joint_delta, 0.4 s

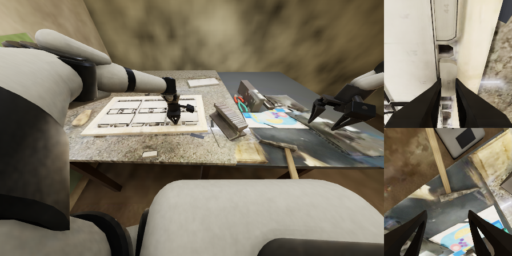R joints -98 71 -97 -62 8 -77 -76, 346 -420 195, -13 9 -99, 58 82 0, 64. L joints -84 31 -90 -77 24 34 -58, 535 154 39, -1 0 -100, -100 -4 1, 22. Torso joints 694. Base. Camera 63 59 468, 70 0 -72, -1 -100 0

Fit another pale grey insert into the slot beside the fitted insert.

R500500500500500500500501 L501500500501500500506514 B500500500
